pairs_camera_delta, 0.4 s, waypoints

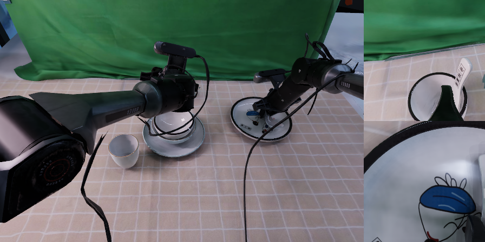R 264 -26 711, -12 40 91, 96 -17 20, 16. L -42 -117 623, -17 -29 94, 96 17 22, 42. Camera 518, 3 -68 -73

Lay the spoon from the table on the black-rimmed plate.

R: position x=+0 y=+0 z=+0 rotation rx=-0.2 ry=-0.3 rz=+0.3 grip=+13 | L: position x=+1 y=+0 z=-1 rotation rx=+0.2 ry=+0.0 rz=-0.1 grip=-1
